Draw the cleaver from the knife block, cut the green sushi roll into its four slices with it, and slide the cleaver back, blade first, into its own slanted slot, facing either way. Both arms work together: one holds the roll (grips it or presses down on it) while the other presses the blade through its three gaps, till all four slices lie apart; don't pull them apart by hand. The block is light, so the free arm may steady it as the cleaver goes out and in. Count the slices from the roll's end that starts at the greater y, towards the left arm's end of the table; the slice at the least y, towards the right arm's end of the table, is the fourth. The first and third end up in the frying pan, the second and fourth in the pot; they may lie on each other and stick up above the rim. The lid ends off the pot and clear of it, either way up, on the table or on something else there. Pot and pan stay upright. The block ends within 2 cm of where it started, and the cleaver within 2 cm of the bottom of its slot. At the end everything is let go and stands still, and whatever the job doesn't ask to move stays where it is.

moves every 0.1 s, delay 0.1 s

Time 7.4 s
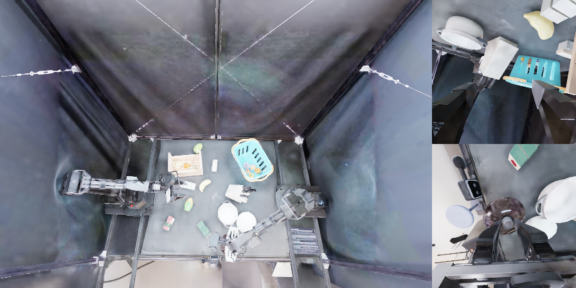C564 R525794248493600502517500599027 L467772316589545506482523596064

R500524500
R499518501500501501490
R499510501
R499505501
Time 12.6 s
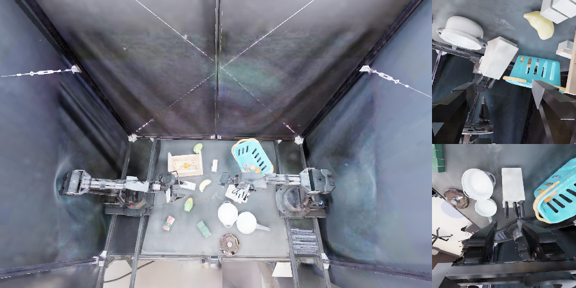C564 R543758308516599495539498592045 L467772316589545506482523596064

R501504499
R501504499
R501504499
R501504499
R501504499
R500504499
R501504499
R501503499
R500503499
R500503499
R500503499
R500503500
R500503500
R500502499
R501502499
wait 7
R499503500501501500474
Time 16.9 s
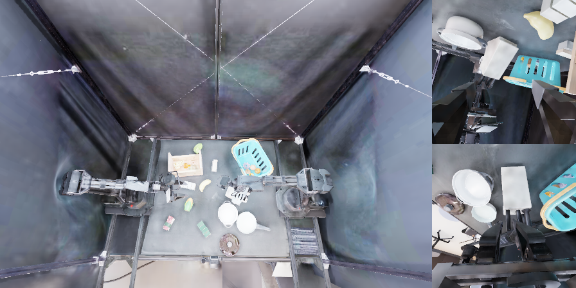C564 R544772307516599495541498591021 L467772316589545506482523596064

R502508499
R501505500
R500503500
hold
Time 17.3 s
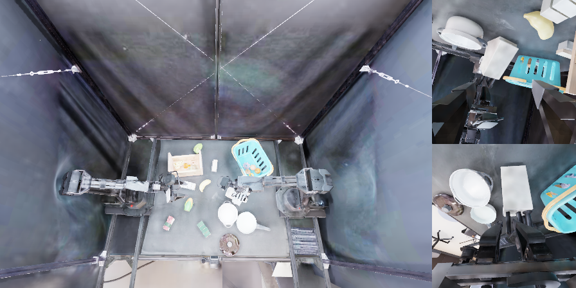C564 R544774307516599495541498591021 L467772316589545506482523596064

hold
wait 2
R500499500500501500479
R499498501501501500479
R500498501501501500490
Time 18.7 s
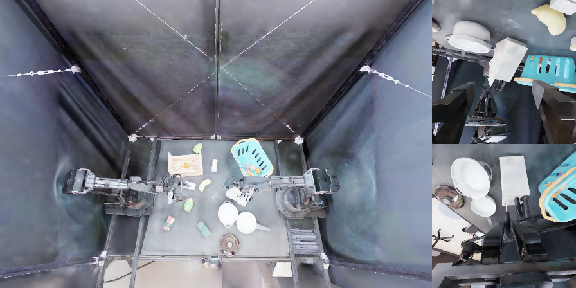C564 R551762304516599495542498591011 L473772312589545497497513599064

R516462490 L521497475510520498500
R515462490 L517501474509520500500
R516462490 L515504473509520501500
R515461488500498504490 L512507472508521502500
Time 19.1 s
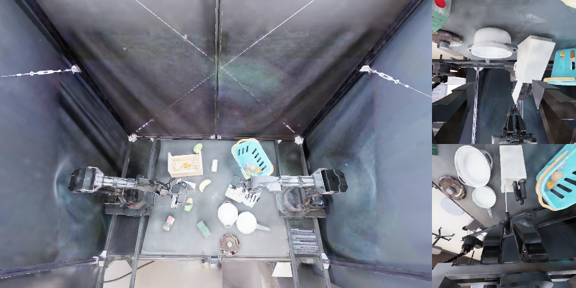C564 R557751302515599495542498591011 L479774303586548480521503598064

R514460487500496505490 L509509473507521502500
R495478483501489509490 L506511475506520503500
R477497480502482512490 L504512476506520504500
R461512479503477517490 L500515478506519506500
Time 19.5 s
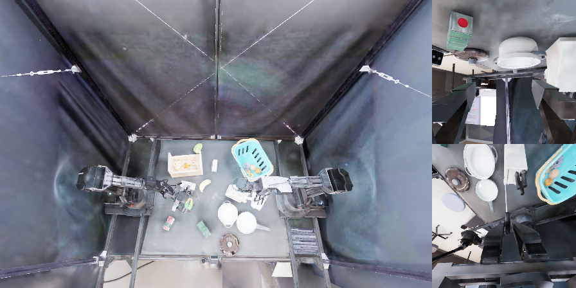C564 R558744296508600497532500595011 L480780294576555464545497589064

R453517478503476520490 L498517479506519506500
R450521479502476521490 L495518482506519507500
R451524478502475520490 L493520484505518508500
R450526479500476520490 L491520487505518508500
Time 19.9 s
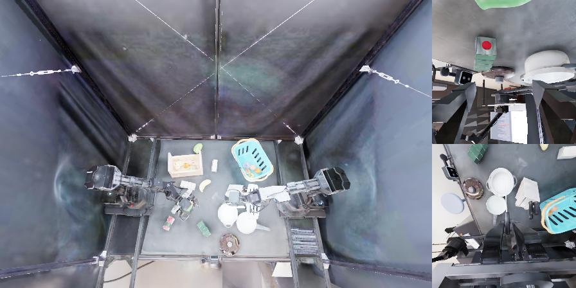C564 R544750290487599498506502600011 L478787288562563453562497578064

R450526479499476520490 L490521489506517509500
R450527479496476520490 L498519488504512506500
R450527479495476520490 L507517486503506502500
R450528479493477520490 L509508490
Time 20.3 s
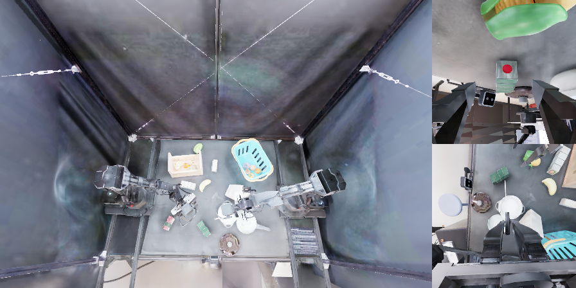C564 R525761281464592486470502595011 L475796282544572447576501565064

R450528480492478520490 L507500496
R452530481491480519490 L506495500
R454531481490481517490 L506494501
R467534488492488512490 L506494501
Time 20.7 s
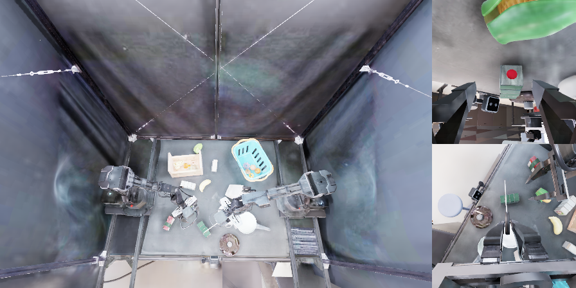C564 R508772274452580466442499581011 L475798281543573447577501564064

R479535493494495507490 L506494501
R490522497496500503490 L506495501
R495508499498501502490 L505495501
R497499500 L504496501
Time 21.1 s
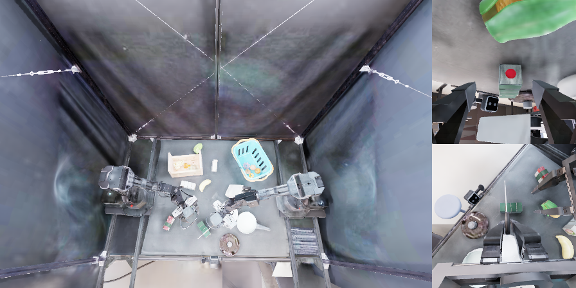C564 R503782272449576460438500578011 L475798281544573447577501564064

R498498500 L504496501
R499497500 L504495501
R499497501 L503496501
R499497500 L504495501
R498497500 L503497500
R499497500 L504496501
R499497500 L503496501
R499497500 L502497500
R499497500 L502497500
R498496500 L502497500
R498496500 L502497501
R499497500 L502497500
R499497500 L502497500
R499497500 L502497500
R498496500 L502496500
R498496500 L502497500
R499497500 L502497500
R499497500 L503496500
R498496500 L502497500
R498496500 L502497500
R499497500 L502497500
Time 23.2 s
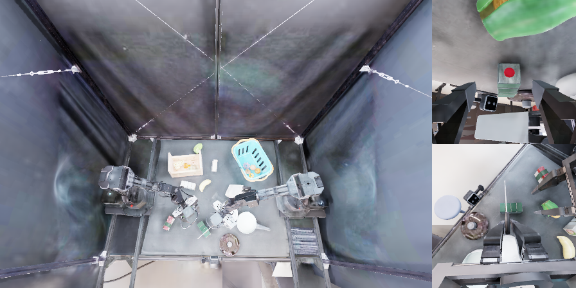C564 R503782272449576460438500578011 L476797281544572447576500565064

R499497500 L502497500
R499497500 L509501497499501499500
R499497500 L516505492498503498500
R499497500 L518510490497503499500
R499497500 L516512490498503500500
R499497500 L510508492
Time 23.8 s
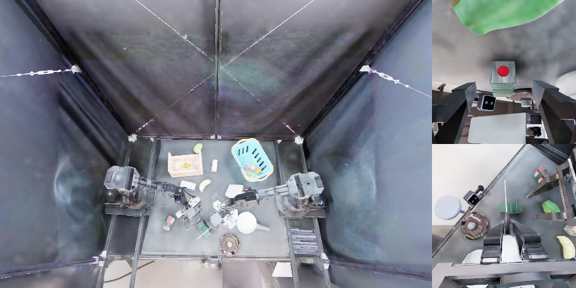C564 R503782272449576460438500578011 L482800279544571445578500562064

R499497500 L507507492
R499497501 L506507492
R499497500 L505508493
R499497500 L504507494
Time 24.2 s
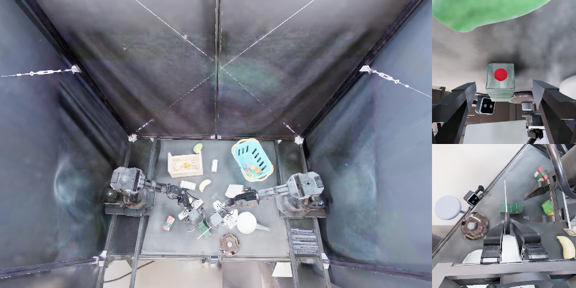C564 R503782272449576460438500578011 L484803277543570444579501561064

R499498501 L503507495
R499498500 L503506495
R499498501 L503506495
R499497501 L502506495
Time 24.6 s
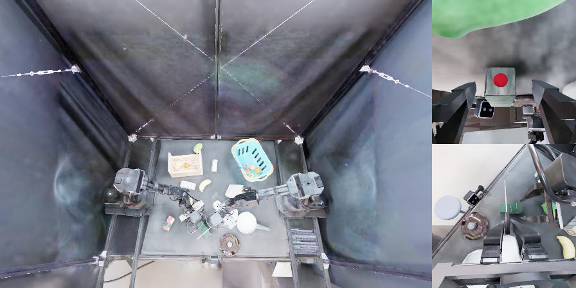C564 R503782272449576460438500578011 L485805275543570444579501562064

R499497501 L501504497
R499497501 L501501499
R499498501
R499498500
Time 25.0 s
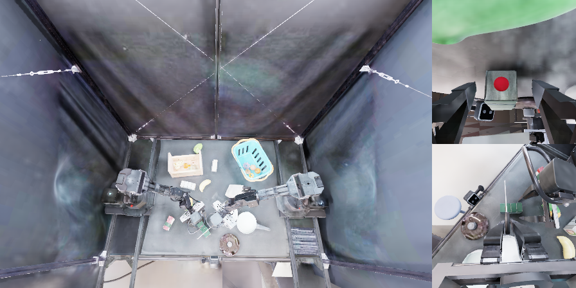C564 R503782272449576460438500578011 L485806275543570444579501562064

R499497501
hold
R499498501
R499497500
R500497500
R499498500
R499498501
R499498500
R500497500
R499498500
R500497500
R500498500
R499498500
R499498500
R499498500
hold
R499498500
hold
R499497501
hold
R499498500
R499498500 L499500498500500500460
R499497500 L498501496500500500460
R499498500 L498501497500500500460
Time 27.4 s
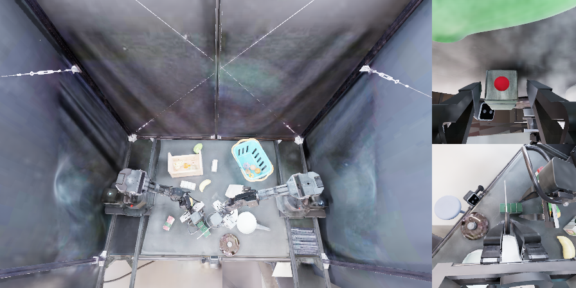C564 R503782272449576460438500578011 L485806274544570444579500562036

R499497500 L499502499500500501465
R499497500 L499501500500500501465
R499498500 L498502500500500501465
R499498500
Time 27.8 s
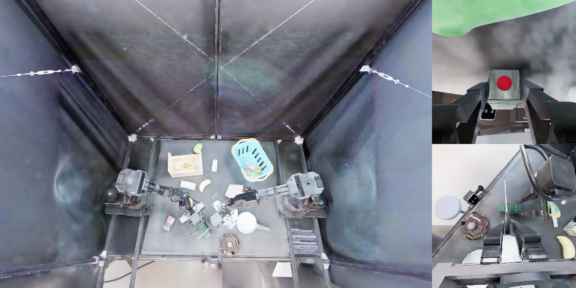C564 R503782272449576460438500578011 L485806273543570443579500561036

L499501501
R499498500 L499501501
R499497500 L499501501
hold
R500498500
R499498500
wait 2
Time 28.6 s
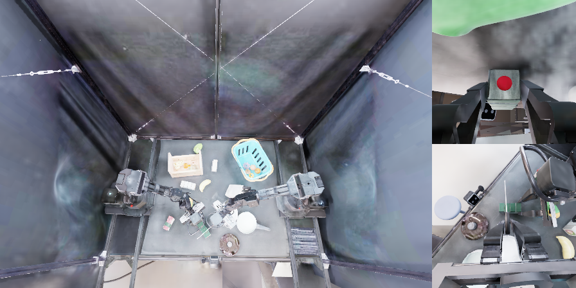C564 R503781272448576460438499578011 L485806273543570443579501561036

hold
R501504496498502499490
R502508492497505498490
R503514491497505497490
R506519491498503497490
R506523493499502497490
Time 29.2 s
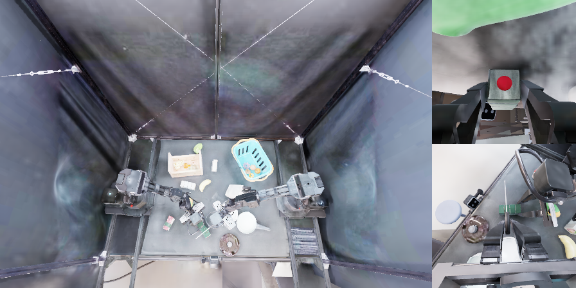C564 R502782271446574460442502582011 L485806273543570443579501561036

R506524496
R505520498
R505517497
R505516497
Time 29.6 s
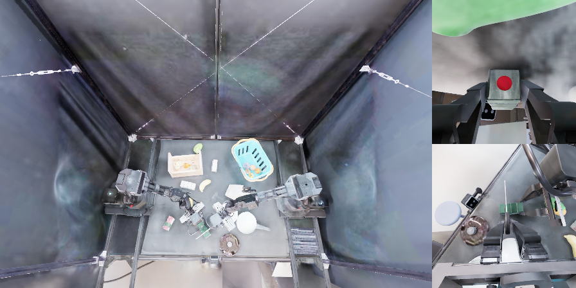C564 R502786271446574461444502583011 L485806273543570443579501561036

R506517497
R506518497501499497490
R506517497
R506516497
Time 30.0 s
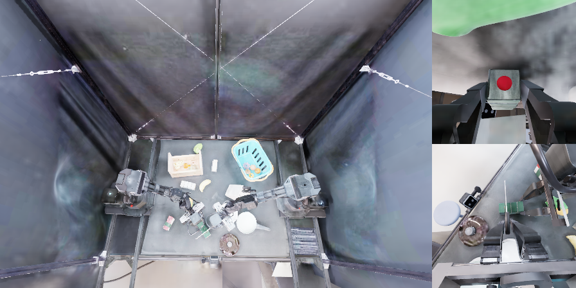C564 R502788271446574461444502583011 L485806273543570443579501561036

R506514497
R506512497
R506511498
R506510499
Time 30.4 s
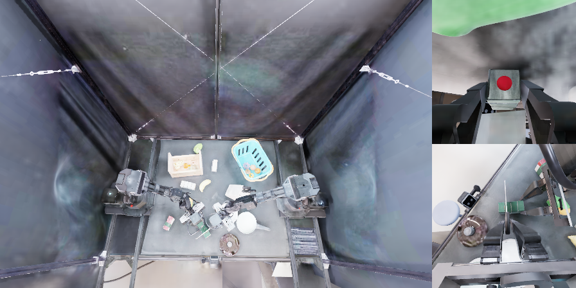C564 R502789271446574461444502583011 L485806273543570443579501561036

R506510500
R506510500
R505511500
R505510500
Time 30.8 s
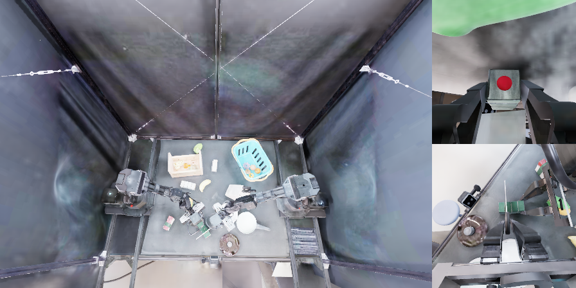C564 R502789270446574461443502582011 L485806273543570443579501561036

R506510500
R505509500
R506511500
R505510500
R505510500
R505509500
R506511500
R505510500
R504508500
R504507500
R504507500
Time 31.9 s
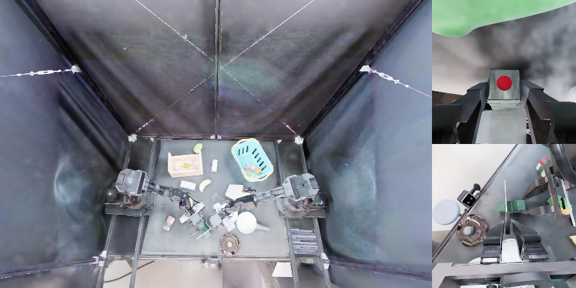C564 R503790270446575461443502582011 L485806273543570443579501561036

R504507500
R504507500
R504506500
R504507500
R503506500
R502504500
R502505500
R502504501
R503505500
R503505500
R499491498500500501490
R495477497499500503490
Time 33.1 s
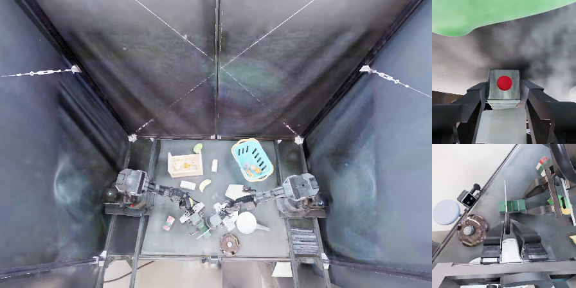C564 R503790271446575461444503583011 L485806273543570443579501561036

R500482496499499501490
R503486496500499501490
R501494497
R500499497500499501490
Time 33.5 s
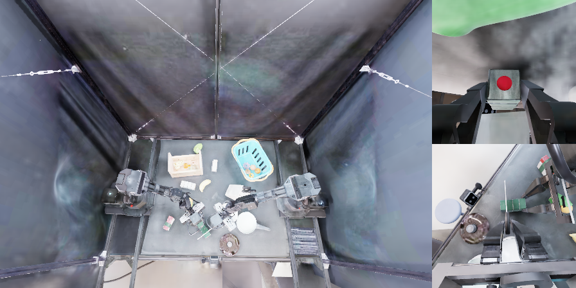C564 R504789270448576461443503582011 L485806273543570443579501561036

R500501498
R500502498
R500503497
R500504498
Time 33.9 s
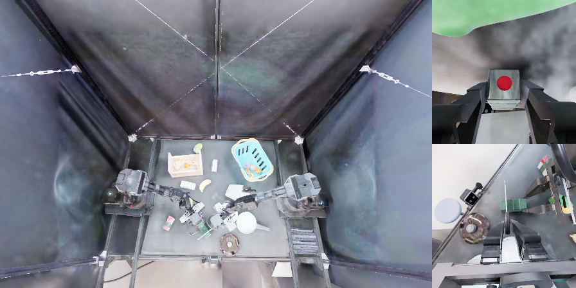C564 R505790270448576460443503582011 L485806273543570443579501561036

R499504498
R499504498
R500505498
R500503498
